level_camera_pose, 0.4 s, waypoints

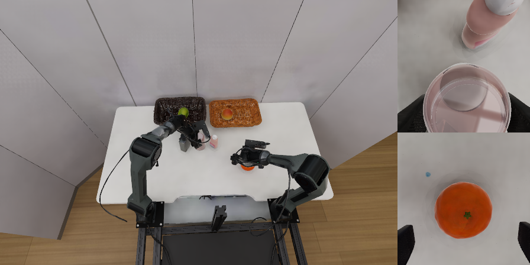R 224 988 392, 21 95 22, 96 -16 -23, 99. L -30 995 529, 38 93 6, 31 -6 -95, 65. Camera 1078, -2 87 50, 100 3 0
R556747348521595522596484477099 L493749382538593506531494405065

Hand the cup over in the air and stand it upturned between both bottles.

R558760351521595523596485477100 L493752382539592506531493405049
